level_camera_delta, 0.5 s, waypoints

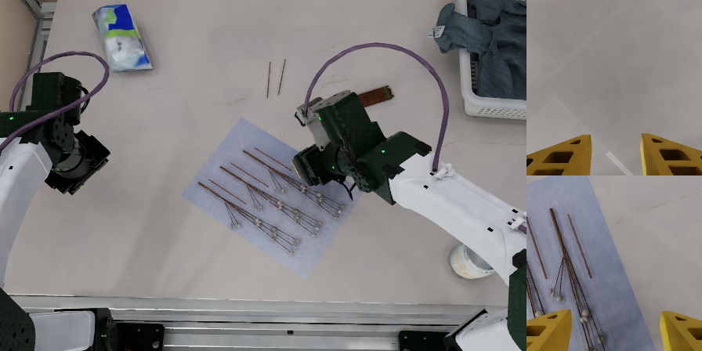R 68 754 327, -32 85 43, 83 3 56, 55. L -346 737 292, -20 97 17, 67 1 75, 28. Camera 856, -4 93 35, 100 4 0

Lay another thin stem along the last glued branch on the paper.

R583487515506517500501 L500500500500500500501
